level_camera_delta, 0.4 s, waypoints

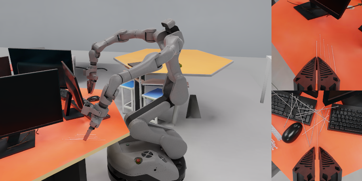R -400 790 2123, -13 97 -20, -82 1 58, 15. L -298 790 1339, -46 89 1, 3 1 100, 1. Base. Camera 814, 0 34 94, 100 0 0

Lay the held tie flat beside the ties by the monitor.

R498500500500500500502 L498499502500500500499 B500500500
